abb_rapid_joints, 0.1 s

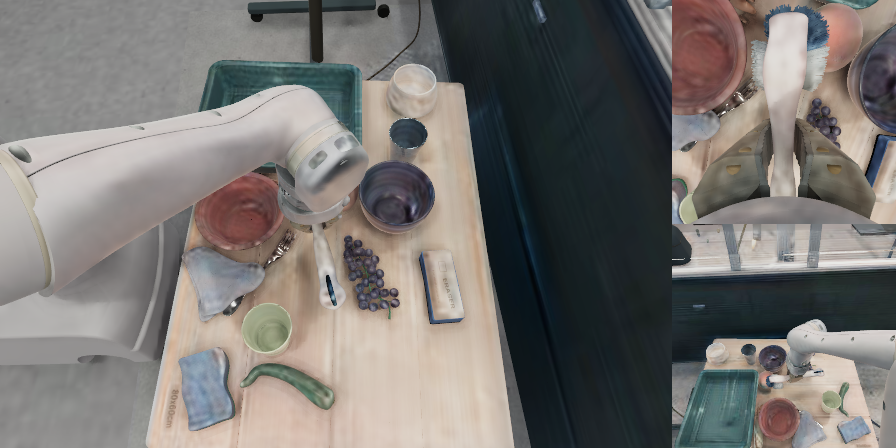R joints -5 42 40 90 -18 54 -62, 545 -59 129, 0 17 -98, 98 20 3, 25. Camera 566 -383 768, 2 45 -89, 100 -3 1
MoveAbsJ [-4.5,41.6,39.8,89.6,-18.2,54.1,-62.4], vmax, fine, tool0;
g_MoveTo 25.3;

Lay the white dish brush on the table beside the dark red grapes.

MoveAbsJ [-7.3,42.3,39.4,89.2,-17.4,53.6,-56.5], vmax, fine, tool0;
g_MoveTo 0.0;
